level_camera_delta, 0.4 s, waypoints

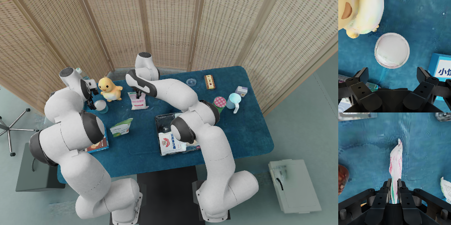R -218 1056 592, -25 94 -24, 10 -22 -97, 9. L -506 1042 531, 0 100 -1, 41 -1 -91, 85. Camera 1170, -1 91 40, 100 1 0

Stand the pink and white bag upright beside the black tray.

R516441487500502500491 L500500500500500500501
